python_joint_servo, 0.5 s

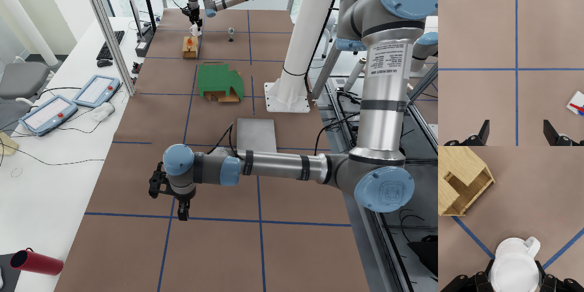R joints 76 -70 59 -65 133 -25, 634 -743 58, 0 0 -100, 70 -72 0, 68. L joints -91 -90 -93 -91 -137 -2, 506 812 233, 4 -1 -100, -3 -100 1, 88. Camera 378 1109 1013, 2 -58 -82, -100 -4 -1
right.servo_j([1.326, -1.228, 1.029, -1.136, 2.319, -0.439])
right.gripper.move(0.068)
left.servo_j([-1.582, -1.570, -1.623, -1.588, -2.395, -0.034])
left.gripper.move(0.088)

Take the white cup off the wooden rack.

right.servo_j([1.323, -1.226, 1.015, -1.122, 2.318, -0.435])
right.gripper.move(0.028)
